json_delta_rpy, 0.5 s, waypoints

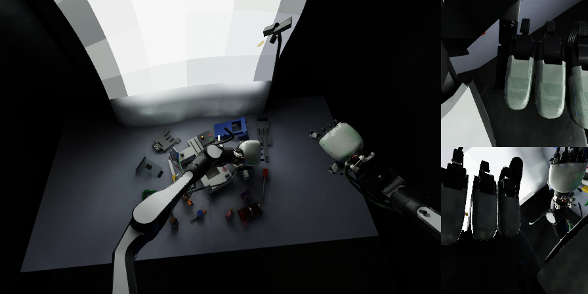R 440 -356 249, 11 54 -84, -87 -36 -35, 95, tips 45 138 66, 54 16 78, 21 75 0, 32 74 -16, 44 72 -32. L 541 -121 45, -1 2 -100, 11 -99 -2, 60, tips 36 -115 69, 39 -33 78, 16 -76 5, 30 -74 -7, 46 -73 -20. Camera 135 9 953, 45 -5 -89, -11 -99 0

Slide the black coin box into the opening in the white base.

{"right": {"position": {"x": 0.0, "y": 0.2, "z": 0.2}}, "left": {"position": {"x": 6.1, "y": 1.2, "z": 26.6}, "rotation": {"roll": -0.2, "pitch": -1.0, "yaw": 0.2}, "grip": 0.16, "thumb": {"thumb_x": 0.0, "thumb_y": 0.1, "thumb_z": 0.0}}}
